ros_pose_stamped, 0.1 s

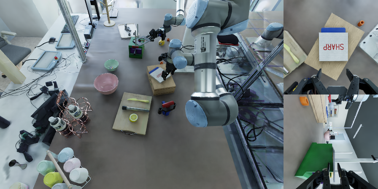R 361 -221 139, 75 66 1, 0 -1 100, 29. L 195 313 141, -1 0 -100, -74 -67 1, 88. Camera 397 1114 1000, 1 -59 -81, -100 -2 1
right_pose: {position: {x: 0.3606, y: -0.2211, z: 0.1388}, orientation: {x: 0.293, y: 0.641, z: 0.647, w: 0.291}}
right_gripper: {position: 0.0293}
left_pose: {position: {x: 0.1947, y: 0.3133, z: 0.1414}, orientation: {x: 0.915, y: -0.404, z: -0.003, w: 0.002}}
left_gripper: {position: 0.0878}

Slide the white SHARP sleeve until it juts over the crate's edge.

right_pose: {position: {x: 0.3306, y: -0.2373, z: 0.1512}, orientation: {x: 0.289, y: 0.643, z: 0.650, w: 0.284}}
right_gripper: {position: 0.0302}
left_pose: {position: {x: 0.1959, y: 0.3104, z: 0.1057}, orientation: {x: 0.915, y: -0.404, z: -0.003, w: 0.002}}
